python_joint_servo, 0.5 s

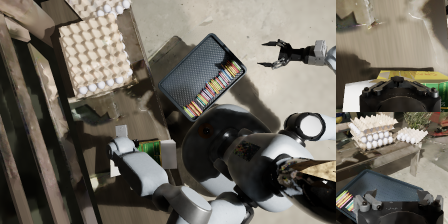R joints -157 55 128 131 72 -31 -45, 279 -391 245, 74 35 -57, 41 -91 -2, 85. L joints 101 79 -26 -93 -113 31 40, 481 297 116, 1 0 -100, -69 -73 -1, 0. Camera 404 111 1242, 3 -4 -100, -78 -63 0
right.servo_j([-2.739, 0.955, 2.233, 2.291, 1.257, -0.536, -0.786])
right.gripper.move(0.085)
left.servo_j([1.770, 1.380, -0.461, -1.626, -1.966, 0.536, 0.695])
left.gripper.move(0.000)

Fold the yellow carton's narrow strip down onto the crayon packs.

right.gripper.move(0.086)
left.servo_j([1.756, 1.374, -0.455, -1.646, -1.953, 0.525, 0.695])
